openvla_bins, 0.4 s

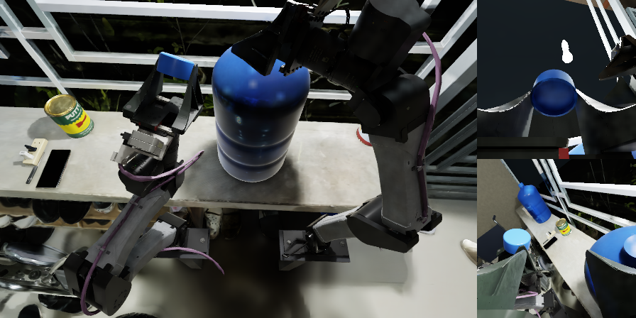R 24 -199 430, -81 -54 23, 50 -42 76, 87. L -106 -157 423, 24 -69 -69, 94 34 -2, 57. Camera 870, 2 -49 -87

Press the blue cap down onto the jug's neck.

99 125 120 113 101 115 255 128 128 128 128 128 128 112
